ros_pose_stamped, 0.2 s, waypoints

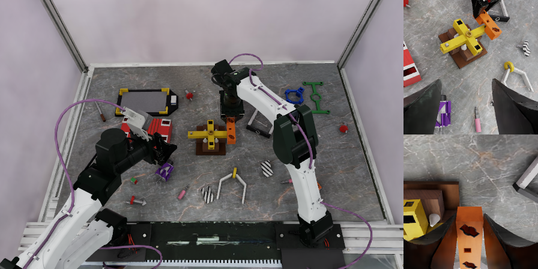R 407 -71 76, 27 0 -96, 0 -100 0, 29. L 234 140 212, 72 -62 -32, -55 -79 28, 59. Camera -172 6 956, 50 3 -86, 1 -100 -3
right_pose: {position: {x: 0.4070, y: -0.0706, z: 0.0765}, orientation: {x: -0.991, y: -0.001, z: -0.135, w: 0.002}}
right_gripper: {position: 0.0290}
left_pose: {position: {x: 0.2343, y: 0.1404, z: 0.2119}, orientation: {x: 0.794, y: -0.166, z: 0.512, w: 0.282}}
left_gripper: {position: 0.0589}

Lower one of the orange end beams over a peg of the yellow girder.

right_pose: {position: {x: 0.4051, y: -0.0734, z: 0.0887}, orientation: {x: -0.990, y: 0.003, z: -0.139, w: 0.005}}
right_gripper: {position: 0.0154}
left_pose: {position: {x: 0.2344, y: 0.1403, z: 0.2121}, orientation: {x: 0.794, y: -0.166, z: 0.512, w: 0.282}}
left_gripper: {position: 0.0597}
